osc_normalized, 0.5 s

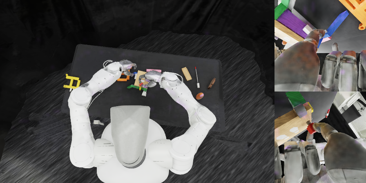R 453 -39 137, -28 64 -71, -89 -45 -5, 8, tips -39 -87 193, -39 -101 194, -24 -78 98, -3 -82 92, 18 -87 80. L 576 20 83, -4 -34 -94, 97 -24 5, 36, tips -46 71 198, -46 116 198, -25 75 101, -5 78 96, 15 80 86. Camera 42 -27 1288, 30 1 -96, 2 -100 -1

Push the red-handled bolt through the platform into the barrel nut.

[0.004, -0.008, -0.015, 0.000, 0.000, 0.000, 1.00, 0.000, 0.000, 0.000, 0.000, 0.000, 0.000, 0.000, 0.000, 0.000, 0.000, 0.000, 0.000, 0.000, 0.000, 0.000, 0.000, 0.000, 0.000, 0.000, 0.000, 0.000, 0.26, 0.000, 0.000, 0.000, 0.000, 0.000, 0.000, 0.000, 0.000, 0.000, 0.000, 0.000, 0.000, 0.000, 0.000, 0.000]
